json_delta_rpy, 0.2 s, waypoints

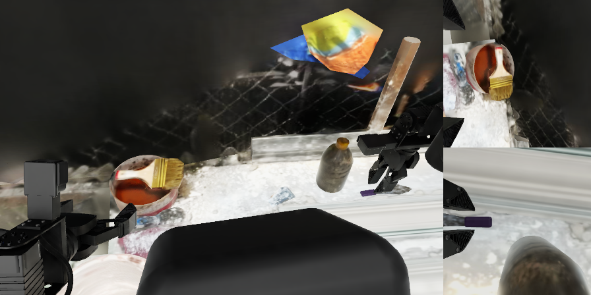R 525 -430 44, 2 11 -99, 100 9 3, 28. L 373 226 269, 81 -12 -58, -16 -99 -2, 108. Camera 6 19 771, 70 -3 -71, -8 -100 -4

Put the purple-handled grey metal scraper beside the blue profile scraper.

{"right": {"position": {"x": 0.5, "y": 0.1, "z": -5.3}, "grip": 0.25}}
